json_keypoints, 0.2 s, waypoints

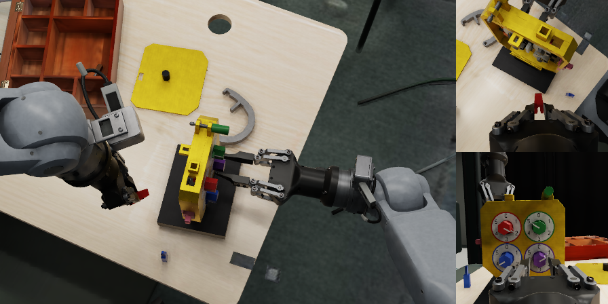R 441 187 81, -21 98 1, 98 21 0, 31. L 324 286 126, 14 -17 -98, -75 -67 1, 15. Camera 108 33 1015, 35 15 -92, 40 -92 0
{"right": {"points": [466.7, 69.6, 80.0, 416.5, 181.6, 81.0, 466.4, 192.3, 80.8]}, "left": {"points": [308.2, 306.2, 243.1, 311.3, 274.4, 126.1, 337.6, 297.9, 125.7]}}

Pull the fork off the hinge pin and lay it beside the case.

{"right": {"points": [466.7, 69.7, 79.9, 416.0, 181.5, 81.0, 466.7, 192.4, 80.7]}, "left": {"points": [309.4, 308.1, 234.7, 314.7, 285.6, 116.5, 330.1, 298.4, 116.4]}}
